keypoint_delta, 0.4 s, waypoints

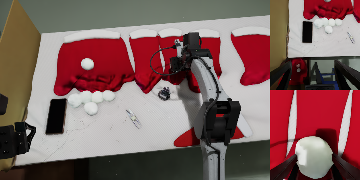R 202 711 492, -9 88 46, 98 1 18, 54. L -301 428 98, -4 88 48, 99 -2 11, 80. Camera 748, -1 89 45, 100 1 0

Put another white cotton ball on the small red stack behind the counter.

R499496502505499505495498503 L500500500496500500505500501
